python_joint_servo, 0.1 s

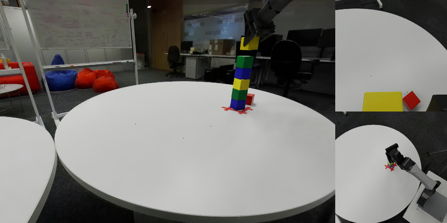R joints -6 106 118 -51 16 11, 472 -87 299, 72 -35 -60, -42 -91 1, 47. Camera 151 660 303, 69 -61 -39, -66 -75 -1
arm.servo_j([-0.105, 1.842, 2.057, -0.886, 0.271, 0.197])
arm.gripper.move(0.047)

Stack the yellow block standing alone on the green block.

arm.servo_j([-0.121, 1.862, 2.047, -0.854, 0.253, 0.184])
arm.gripper.move(0.035)
